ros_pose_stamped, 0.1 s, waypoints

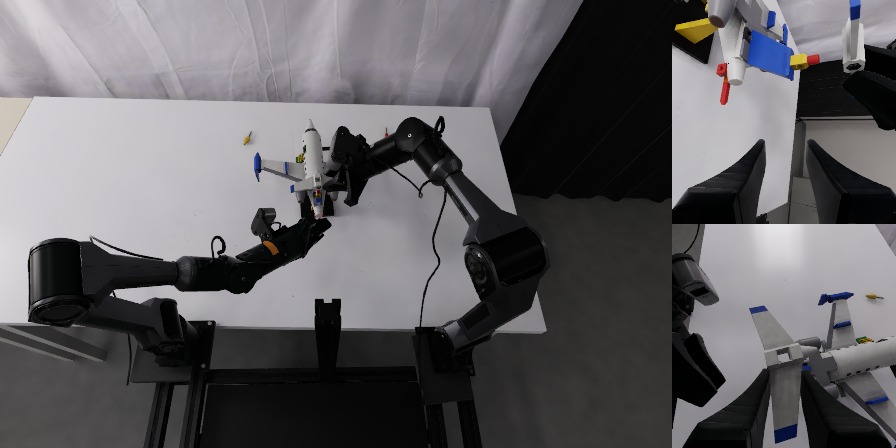R 291 -25 258, 9 69 -72, 99 -12 1, 26. L 204 -5 200, 64 -67 -38, 12 -40 91, 34. Camera -191 -29 918, 49 -1 -87, 2 -100 2
right_pose: {position: {x: 0.2909, y: -0.0247, z: 0.2577}, orientation: {x: -0.694, y: -0.615, z: -0.283, w: 0.245}}
right_gripper: {position: 0.0257}
left_pose: {position: {x: 0.2039, y: -0.0045, z: 0.1998}, orientation: {x: 0.796, y: 0.236, z: 0.255, w: 0.497}}
left_gripper: {position: 0.0343}

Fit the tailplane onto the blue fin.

right_pose: {position: {x: 0.2865, y: -0.0253, z: 0.2439}, orientation: {x: -0.692, y: -0.614, z: -0.283, w: 0.254}}
right_gripper: {position: 0.0000}
left_pose: {position: {x: 0.2034, y: -0.0030, z: 0.1929}, orientation: {x: 0.800, y: 0.225, z: 0.261, w: 0.491}}
